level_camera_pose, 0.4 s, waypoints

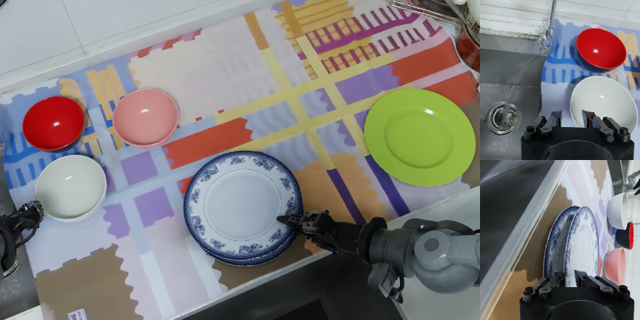R 82 964 326, -74 55 38, -48 -84 26, 19. L -375 914 334, -6 80 59, 90 -21 38, 34. Camera 1004, 0 90 43, 100 0 0
R520741332426555538452416526019 L406728334494580559590479538034

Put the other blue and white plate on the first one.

R523742330426555538451417526020
